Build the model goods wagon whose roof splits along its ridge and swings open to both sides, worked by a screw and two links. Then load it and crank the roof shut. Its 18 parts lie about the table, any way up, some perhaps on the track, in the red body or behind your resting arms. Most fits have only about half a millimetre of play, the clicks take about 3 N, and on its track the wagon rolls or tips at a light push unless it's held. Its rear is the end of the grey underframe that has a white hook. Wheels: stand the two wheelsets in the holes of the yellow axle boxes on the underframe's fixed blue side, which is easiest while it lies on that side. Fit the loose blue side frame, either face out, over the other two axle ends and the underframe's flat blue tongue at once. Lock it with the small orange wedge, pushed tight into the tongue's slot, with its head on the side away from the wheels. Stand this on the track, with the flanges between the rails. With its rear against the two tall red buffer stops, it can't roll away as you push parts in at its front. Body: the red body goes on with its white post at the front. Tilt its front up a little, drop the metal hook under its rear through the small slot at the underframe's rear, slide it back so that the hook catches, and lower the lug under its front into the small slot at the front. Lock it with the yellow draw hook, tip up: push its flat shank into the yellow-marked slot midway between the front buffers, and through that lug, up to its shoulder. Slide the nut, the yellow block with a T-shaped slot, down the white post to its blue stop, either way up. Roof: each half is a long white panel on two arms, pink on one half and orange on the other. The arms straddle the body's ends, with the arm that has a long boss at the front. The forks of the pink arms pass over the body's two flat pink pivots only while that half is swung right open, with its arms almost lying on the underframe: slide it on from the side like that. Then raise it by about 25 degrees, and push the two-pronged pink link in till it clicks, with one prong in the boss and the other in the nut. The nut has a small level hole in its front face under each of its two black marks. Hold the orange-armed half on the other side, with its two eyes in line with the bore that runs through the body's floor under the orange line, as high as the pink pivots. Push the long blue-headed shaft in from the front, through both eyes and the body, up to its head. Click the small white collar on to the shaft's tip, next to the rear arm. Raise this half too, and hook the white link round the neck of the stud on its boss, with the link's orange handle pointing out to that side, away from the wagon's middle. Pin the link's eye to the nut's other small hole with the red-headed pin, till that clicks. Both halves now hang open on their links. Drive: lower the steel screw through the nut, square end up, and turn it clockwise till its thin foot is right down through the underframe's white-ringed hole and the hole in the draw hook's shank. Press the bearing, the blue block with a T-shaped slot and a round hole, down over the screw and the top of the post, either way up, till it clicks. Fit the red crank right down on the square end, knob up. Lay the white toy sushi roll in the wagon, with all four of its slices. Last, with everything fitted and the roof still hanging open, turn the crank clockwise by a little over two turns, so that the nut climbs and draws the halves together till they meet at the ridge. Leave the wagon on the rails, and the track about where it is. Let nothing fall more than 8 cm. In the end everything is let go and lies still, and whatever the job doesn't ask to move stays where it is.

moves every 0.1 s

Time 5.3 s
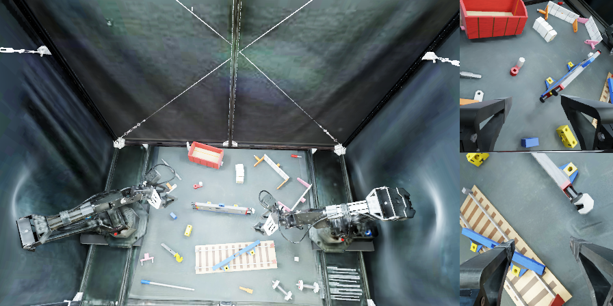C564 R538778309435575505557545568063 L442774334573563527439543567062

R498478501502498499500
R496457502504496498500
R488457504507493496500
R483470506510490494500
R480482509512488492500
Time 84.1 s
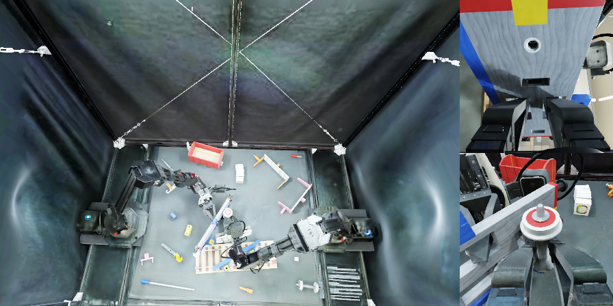C564 R508779311471528592596508528011 L490785305552498414500600497015

R501504501
R500502499
R500503499
R500504500
R499503500
R500504500
R500503499
R499503500
R500504500
R500503500
R500504500
R500504501
R500504500
R500504500
R500503500
R500502500
R500500500
R500500500500500500514
R500500501500500500514
R500501500500500500511
L500502500
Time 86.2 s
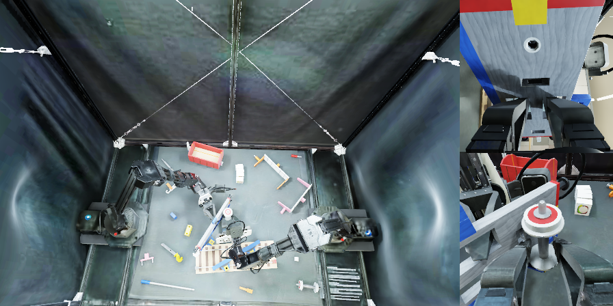C564 R507779311471528592596508528024 L490785305552496414501600496015

L500502500
hold
L500502500
R503498492
R505495484
R506493476
R505491473 L500503500
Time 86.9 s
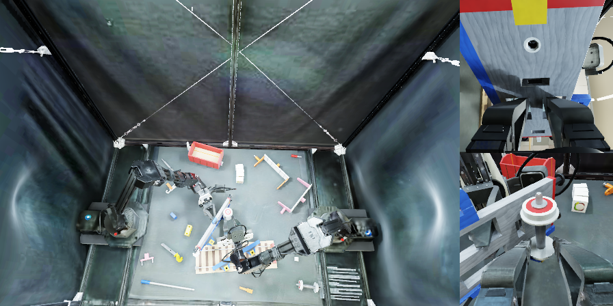C564 R509779306471527592596507528024 L490785305552497414501600497015

R506482474 L500502500
R506473477
R515476476494496495500
R524482475489492491500
R531490473486489488500
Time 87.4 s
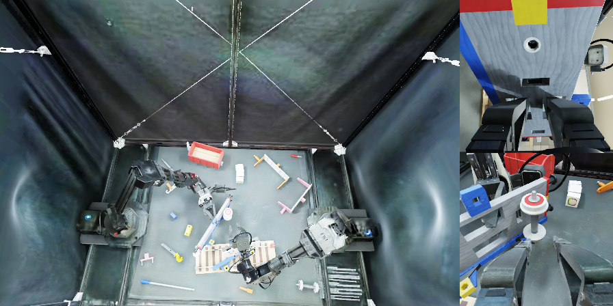C564 R515772297468536588594501534024 L490785305552497414501600497015

R534495473485489486500
R535498474486489485500
R535499474486489485500
R535501474486489485505
R535501473485489485505
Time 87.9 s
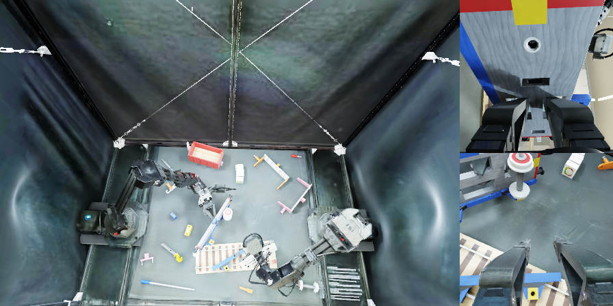C564 R529770287466561572586488550027 L490785305552497414500600497015

R536501474486489485500
R536501473486488485500
R536502474486489485500
R536502473486489485500
R536503473486489485500
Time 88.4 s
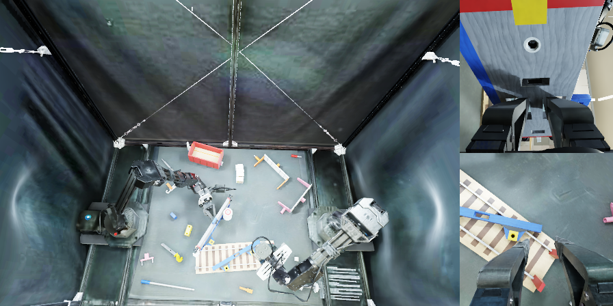C564 R542769278472581551571482568028 L490785305552497414500600497015

R536502473486489485500
R536502473486489485500
R536502473486489485500
R537502472486489484505
R537502472486489484505
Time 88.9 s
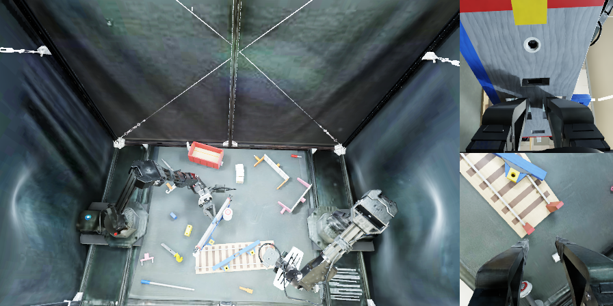C564 R555770268485594529554483583031 L490785305552497414500600497015

R537503473486489484500
R537502473486489484500
R537502473486489484500
R538502472486489484500
R537502472486489484500
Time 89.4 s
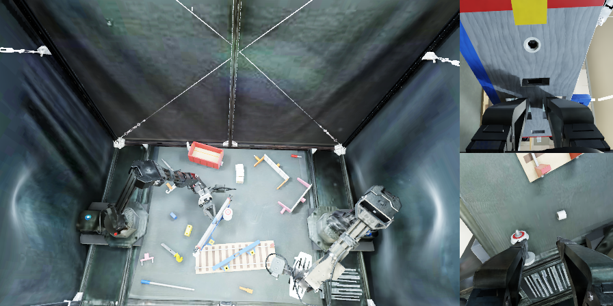C564 R568771258505600508535491593033 L490785305552497414501600497015

R537503472487489484500
R536511474488490484500
R533517476488491486500
R526519482491493489500
R516522488495496493500
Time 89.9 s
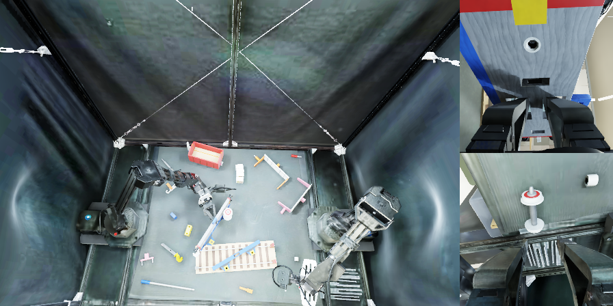C564 R579776249523597494520502598033 L490785305552497414501600497015

R509524494498498495500
R506524496499499497500
R505521497
R504517498
R504515498499499498500
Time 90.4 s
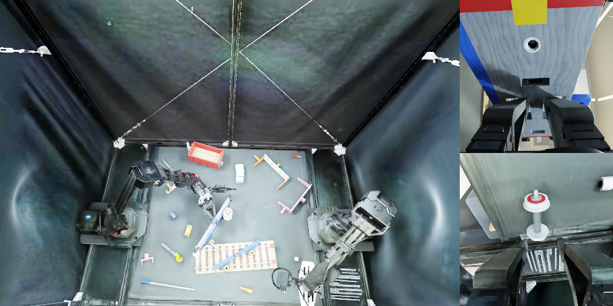C564 R580784248525596493519503598033 L490785305552497414500600497015

R504513498
R504512499
R504511499
R504512498
R504510499
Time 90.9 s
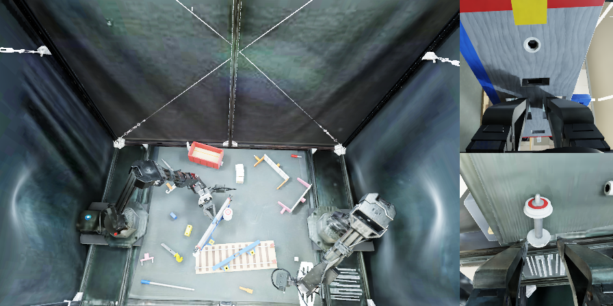C564 R581788248526596492518503598033 L490785305552497414500600497015

R504507499
R504504500
R504503500
R503503499
R503503499
R503503499
R503503499
R503503499
R503503499
R503503499
R502502499
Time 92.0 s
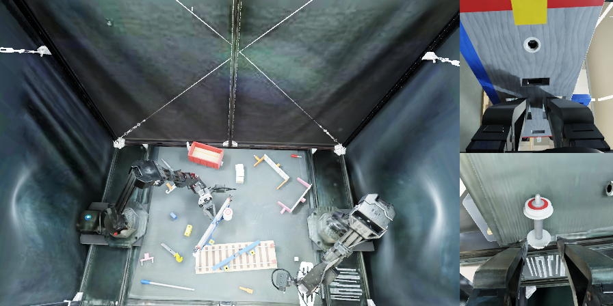C564 R581789248526596492518503598033 L490785305552497414500600497015

R502503500
R501502499
R502502499
R502502499
R502502500
R502502499
R502502500
R502502499
R502502500
R502501499
R502502499
R507512499500499498500
R510520499
R510518500
R509517499
R508517498
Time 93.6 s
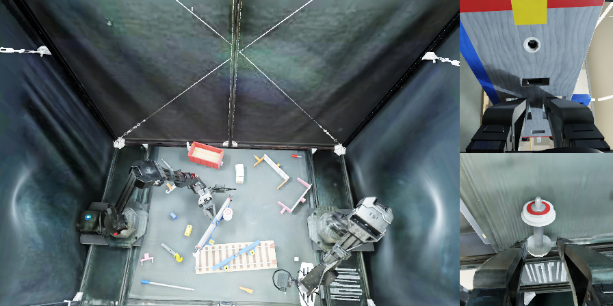C564 R583795247527596492517503598033 L490785305552497414500600497015

R507515499
R506513500
R505512500
R505510500
R505509500
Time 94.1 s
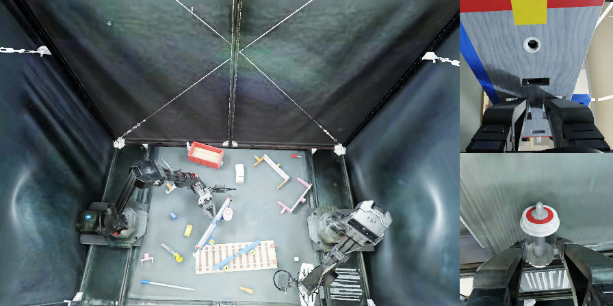C564 R585799247527596492517503598033 L490785305552497414500600497015

R505510500
R504508500
R503505500
R503503500
R501502500
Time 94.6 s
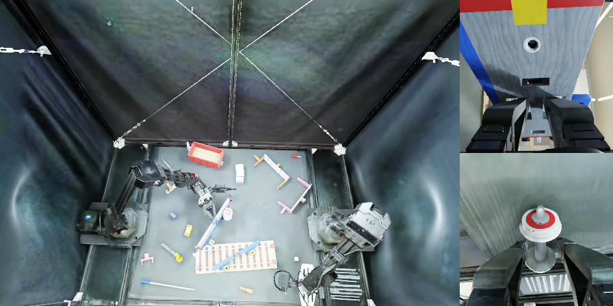C564 R585802247527596492517503598033 L490785305552497414500600497015

R499499498
R500500499500500499467
R499500498500500500467
R499500498499500500480
R498500498499500500489
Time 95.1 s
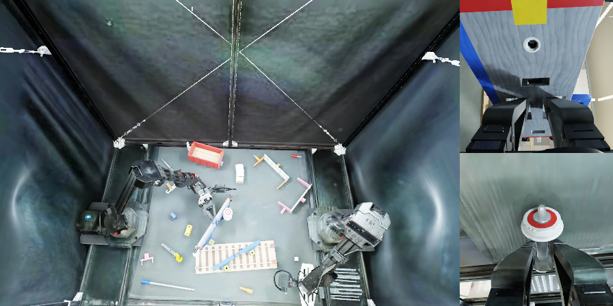C564 R586802247528596493517503599012 L490785305552497414500600497015

R499500498499501500489
R500500498500500500489
R499500498
R499500498
R498499497
R499500498
hold
hold
R498500498
R498500498
R498500498
R499500498
R499500497
R499500498
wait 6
R500488499
R500476499
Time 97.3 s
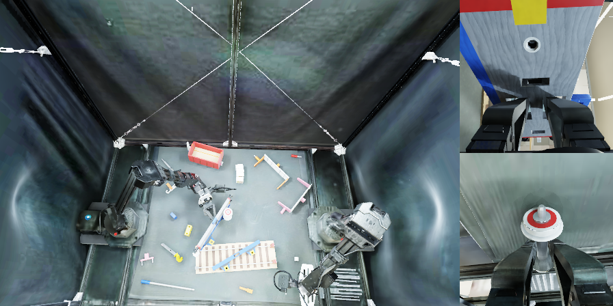C564 R585800247528596493517502598012 L490785305552497414500600497015

R500463499
R499456499
R498446500
R497439500
R484444507503503506490
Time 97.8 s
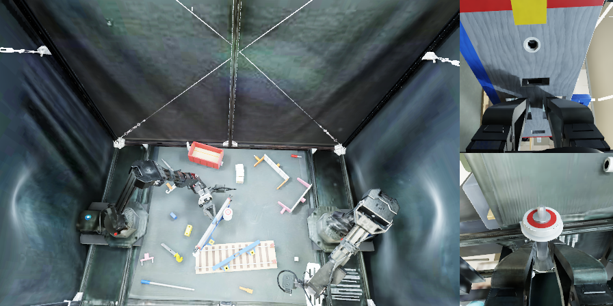C564 R585779247528596493517502598012 L490785305552497414500600497015

R470453512506506511490
R461471516509508515490
R457485519510508515490
R466493515507506512490
R466497516508506512490
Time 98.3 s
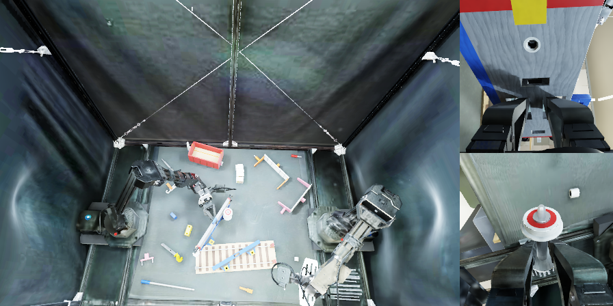C564 R573768252509600503527494596012 L490785305552497414500600497015

R462499516509507513490
R468500514507506511490
R466499515508507512490
R462499516509508514490
R467498514507506512490
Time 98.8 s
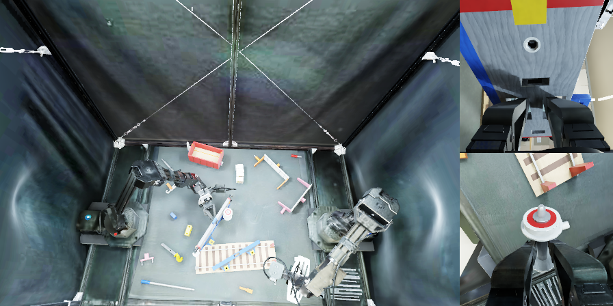C564 R561767257492598516538488592012 L490785305552497414500600497015

R465498516508506512490
R461498517509507513490
R467498515507506511490
R466498516508506512490
R462498518509507514490
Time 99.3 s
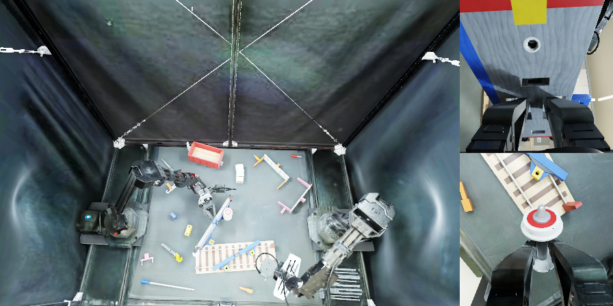C564 R549767262478593528549485586012 L490785305552497414500600497015

R467498515508506512490
R466497516508506512490
R462497518509507514490
R467496516508506512490
R466496518509506512490
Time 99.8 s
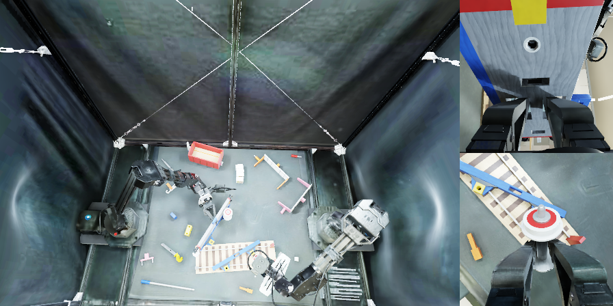C564 R537767266466584541559485579012 L490785305552497414500600497015

R463496519509507513490
R468495517508506512490
R466495518509506512490
R463495519510507514490
R469494517508506512490
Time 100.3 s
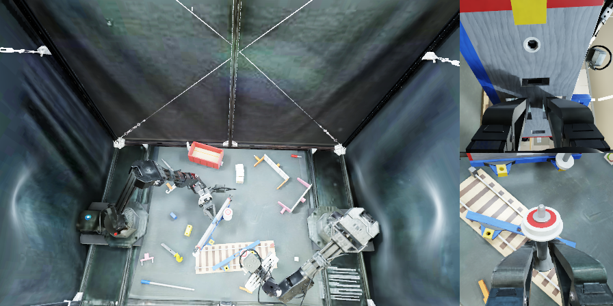C564 R525767271457572555569487572012 L490785305552497414500600497015

R467494518508506512490
R463493519509507514490
R469494518508507512490
R468493519509507512490
R464492519510507514490
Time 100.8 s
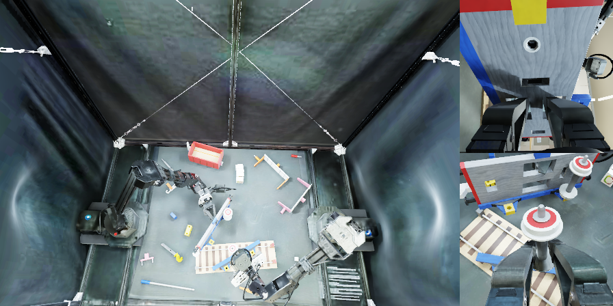C564 R513768275451557566577492563012 L490785305552497414500600497015

R470492517509506512490
R468492520509507512490
R465492520509507514490
R468492520508507513490
R472492519508506511490
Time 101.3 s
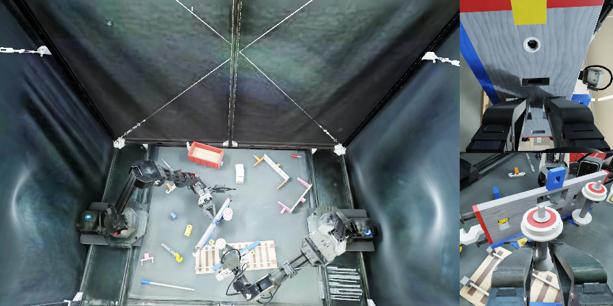C564 R501769279450541576583498556012 L490785305552497414500600497015

R475492515507505510490
R478493513506505510490
R482492512505504509490
R486492511504503507490
R491494508503502505490
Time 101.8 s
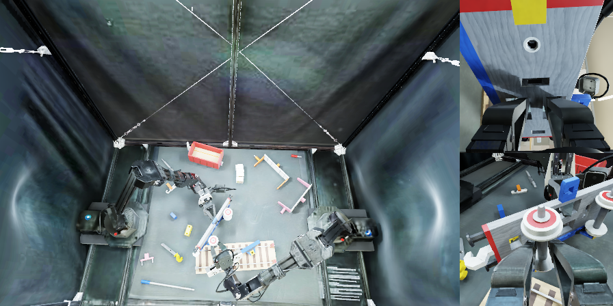C564 R493771282451530582586503551012 L490785305552497414500600497015

R494497506502501503490
R495497505
R496497504501501503490
R496497505500501503490
R497494506
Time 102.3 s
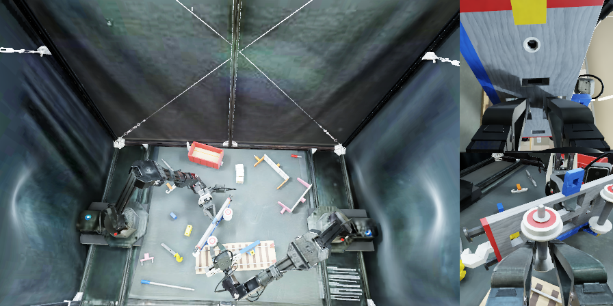C564 R493774282451529582586503550012 L490785305552497414500600497015

R497492506
R498490506
R499489504
R499489504
R499489504
R499489505
R499489504
R499489504
R499489504
R499489505
R499489504
R499489505
R499489504
R499489504
R499490505
R499490504
R499490504
R499490504
R500492503
R499491503
R499491503
R499491503
R499491503
R499491503
R499491503
R500493502
R500495501
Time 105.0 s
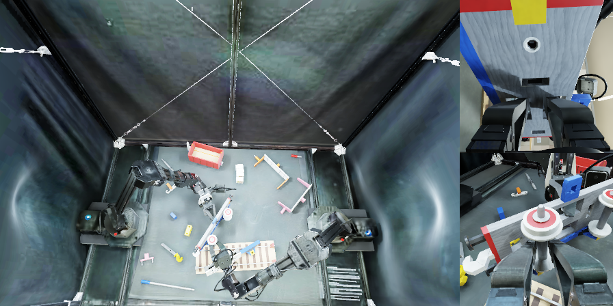C564 R492772283451528583587505550012 L490785305552497414500600497015

R500498500
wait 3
R498501502
R497504503498500500490
R496506504497500501490
R495508505496501501490
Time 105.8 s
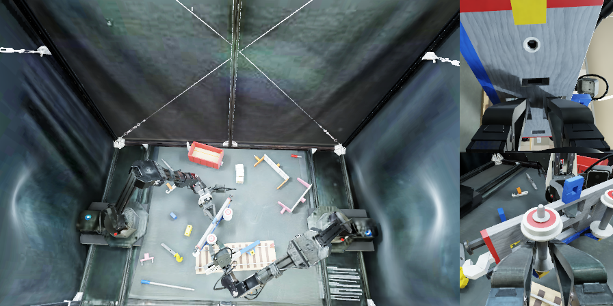C564 R492773285451529582587506549012 L490785305552497414500600497015

R497506503
R498505502
R499504499
R500503498
R500501497500499500490
R500501498
R500502498
R500502497
R500502498
R500502498
R500502498
R500502497
R501502498
R501502498
R501502499
R501502499
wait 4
R500501498
R499502497
R498504496501500501490
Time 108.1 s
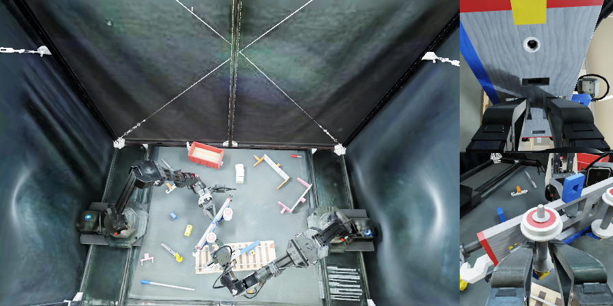C564 R491773286451530582587507549012 L490785305552497414500600497015

R498504496
R498504495
R498504496
R499504499
R499504500
R499505500
R499504500
R499505500
R499504500
R499504500
R499504500
R500504500
R499504500
R499504500
R500504500
R499504500
R499504500
R499504500
R500504500
R500507500
R500511499499500499490
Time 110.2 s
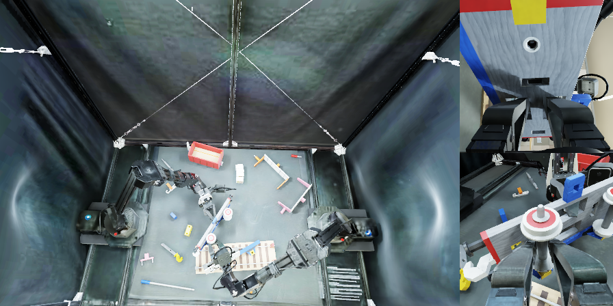C564 R491773285451528582587509549012 L490785305552497414500600497015

R500513500
R500514500500500498490
R500514501
R500514501
R500515501
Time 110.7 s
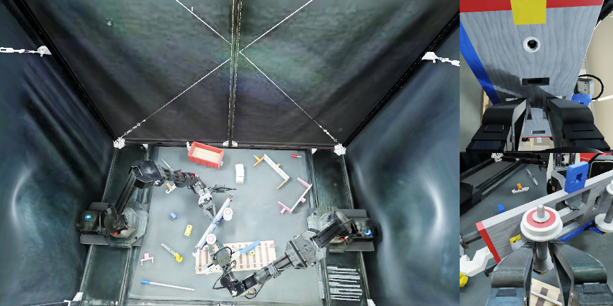C564 R491777285451529582587508549012 L490785305552497414500600497015

R500515501
R500513501
R500508501
R501505500
R500503500
R501504501
R501504500
R501504500
R501504500
R501504500
R501504501
R501504501
R501504500
R500503500
R500504500
R501504501
R500503501
R501503501
R500504501
R500503500
R500502500
R500500500
R500501500500500500514
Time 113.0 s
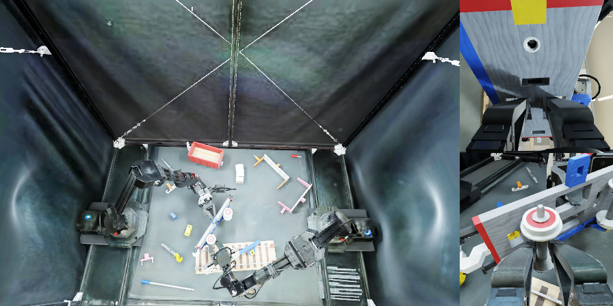C564 R491778285451529582587508549012 L490785305552497414500600497015

R500501500500500500514
R500500501500500500511
hold
hold
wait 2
R504498493
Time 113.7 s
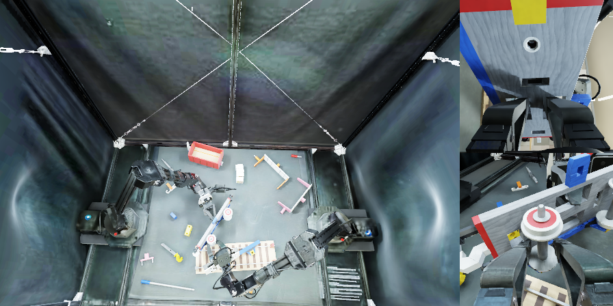C564 R491778285451529582587508549024 L490785305552497414500600497015

R508495485
R512494478
R512491474
R513492475499493496500
R513492478497489493500
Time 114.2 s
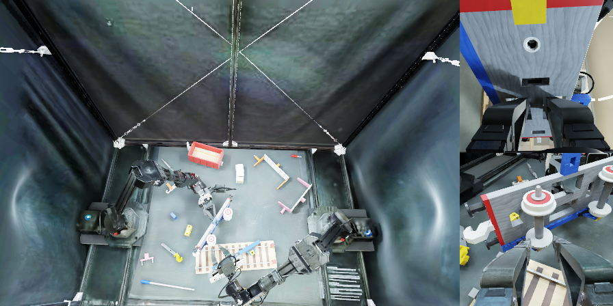C564 R496778277449531580585504552024 L490785305552497414500600497015

R511496485496485489500
R509500491495482488500
R508502496495482487500
R507503496495482487500
R507504496496482487500
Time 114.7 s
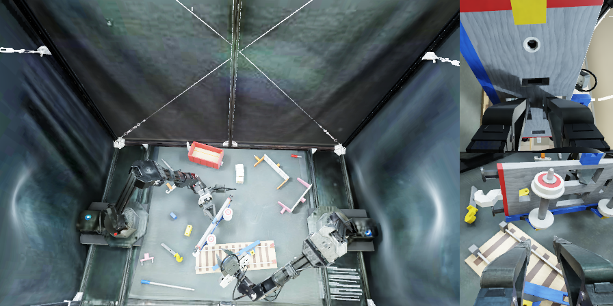C564 R500778274438545564570494571024 L490785305552497414500600497015

R507506500496482486500
R507505501495482487500
R508505500495483487500
R508506500495483487500
R508506499495483486500
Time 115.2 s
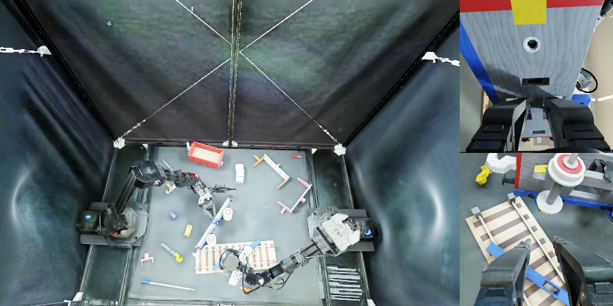C564 R502780275435564541541484590024 L490785305552497414500600497015

R508506499495483486500
R508507499495483487500
R508506498494483487500
R508507498494483487500
R508507498494484487500
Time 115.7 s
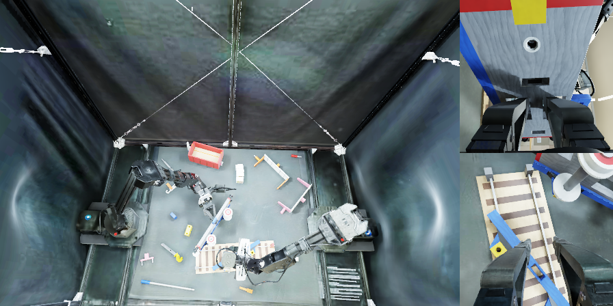C564 R504782275442579520510482598024 L490785305552497414500600497015

R508507498494484487500
R508506497493484487500
R508506497493485487500
R507505497493486487500
R506504496493486487500
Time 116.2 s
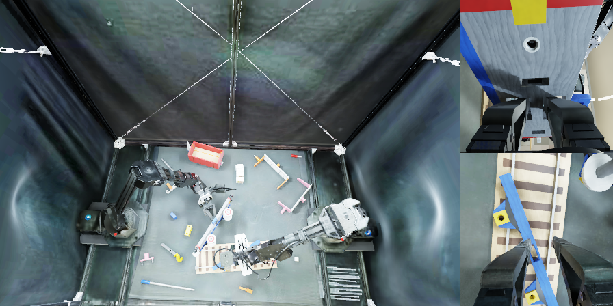C564 R507786275459591502478488597024 L490785305552497414500600497015

R503502496493487489500
R502502495493488489500
R501503496494491491500
R501504497495492491500
R502506497495490490500
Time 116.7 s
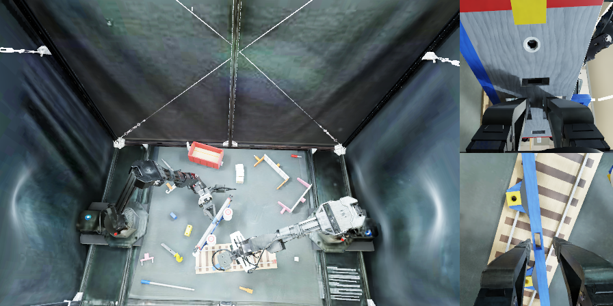C564 R509788274476597490457499591024 L490785305552497414500600497015

R500505497496491492500
R498504498497496496500
R496502499
R494500498
R494500499
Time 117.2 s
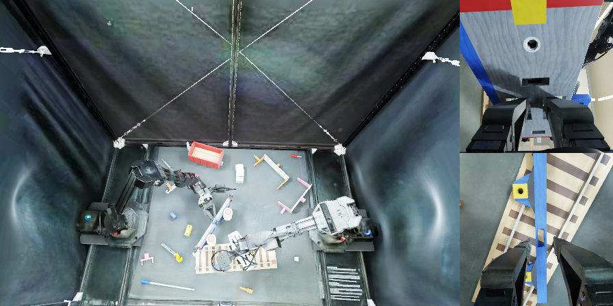C564 R510789274482598487452503588024 L490785305552497414500600497015

R494500499
R495500498
R494500498
R496500499
R496502499
R496501499
R496500499
R496500499
R496501499
R496501500
R496501500
R497501500
R496501499
R496500499
R493509499499501500511
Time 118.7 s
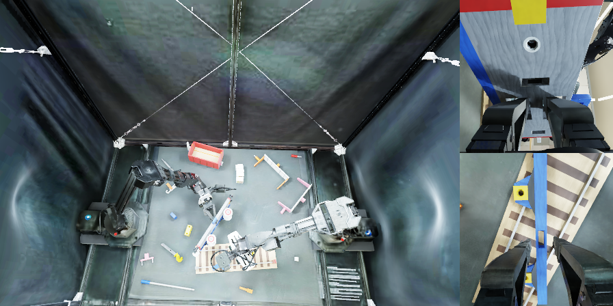C564 R509789274482597486452504588026 L490785305552497414500600497015

R489517499499501500511
R490514500499501501506
R492513497
R493513495
R494513494
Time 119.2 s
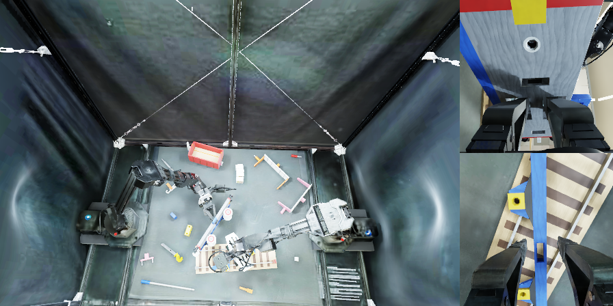C564 R507796274482597486452504588035 L490785305552497414500600497015

R495512495
R494509495
R495509495
R495508494
R495508494
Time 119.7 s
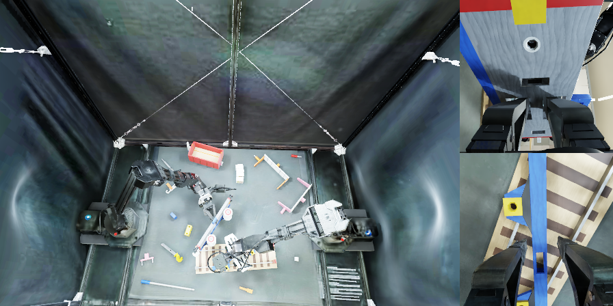C564 R506800273482597486453504588035 L490785305552497414500600497015

R496506495
R496503495
R496501495
R498500497
R500499499
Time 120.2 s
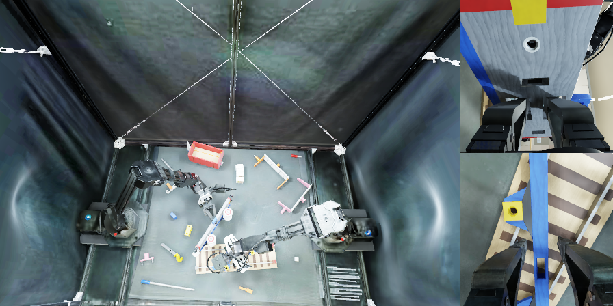C564 R505801273482597486453504588035 L490785305552497414500600497015

R500499500499500500465
R500499500499500500465
R500499500500500500479
R500499499500500500485
R500499500500500500485
R499499500500500500485
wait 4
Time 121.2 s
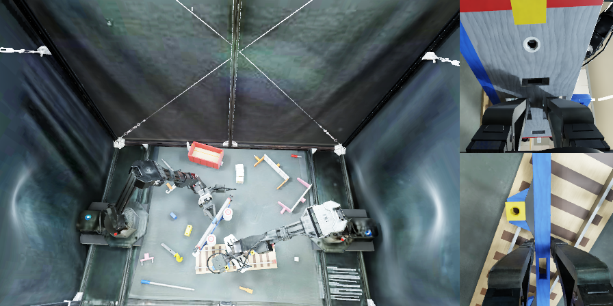C564 R505801273482597486452504588016 L490785305552497414500600497015

hold
R499487500
R499475500
R498460500
R497449500
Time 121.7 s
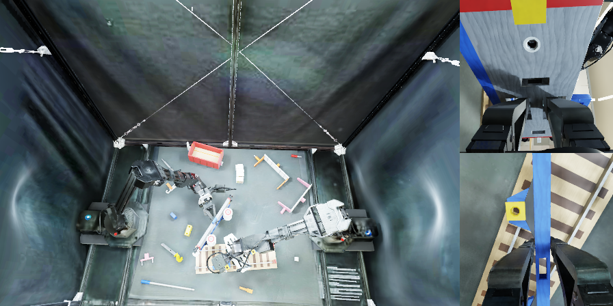C564 R506794273484598486452505588016 L490785305552497414500600497015

R497438500
R497430499
R498427499
R499426500
R494429507499497502490
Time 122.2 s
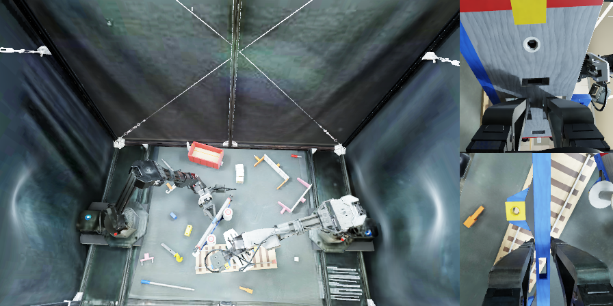C564 R505766272484598486452505587016 L490785305552497414500600497015

R490432514499493502490
R484451526499487502490
R481467533498483502490
R484485527498488501490
R483495527498487500490
